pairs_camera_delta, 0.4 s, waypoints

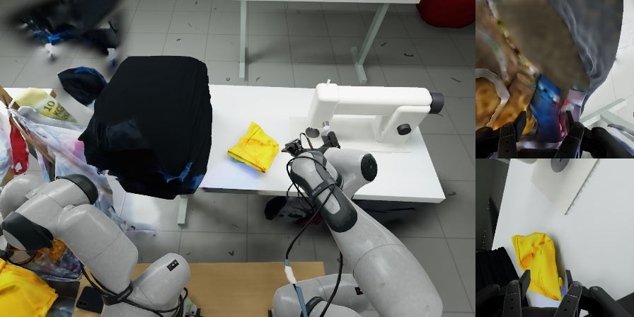R 178 -5 1023, -42 -8 91, 43 86 27, 55. L -796 318 1240, 11 28 95, 33 -92 23, 60. Camera 1707, 1 -55 -84

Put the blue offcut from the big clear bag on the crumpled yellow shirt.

R: position x=+75 y=+18 z=-65 rotation rx=-4.1 ry=+2.0 rz=-1.5 grip=+1 | L: position x=+1 y=+1 z=+1 rotation rx=+0.0 ry=+0.0 rz=+0.1 grip=-1
